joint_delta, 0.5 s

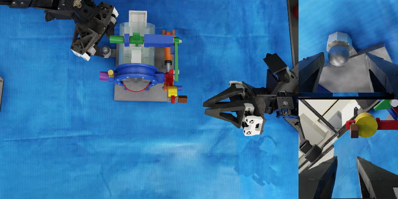R joints 19 4 78 18 -83 41, -45 -152 163, -3 100 1, 73 3 -68, 19. L joints 29 16 26 -20 41 -107, 148 104 35, -13 -23 -96, 87 -49 0, 43. Camera -168 -2 809, 21 -2 -98, 1 -100 2

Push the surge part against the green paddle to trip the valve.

R500500500500500500499 L492500508500498507501
